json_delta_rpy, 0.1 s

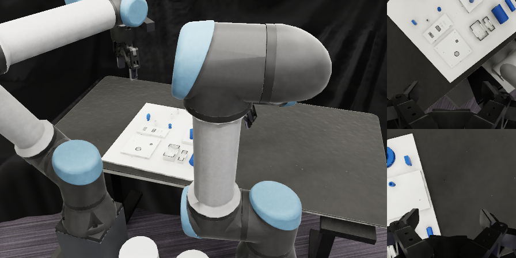R 377 -82 155, 29 -13 -95, -31 -95 3, 85. L 328 256 304, -2 1 -100, -66 -75 0, 85. Camera -619 -251 840, 78 24 -58, 30 -95 0

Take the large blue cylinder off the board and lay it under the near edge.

{"right": {"position": {"x": -12.4, "y": 17.3, "z": -11.6}, "rotation": {"roll": 0.0, "pitch": -1.8, "yaw": 2.5}}}
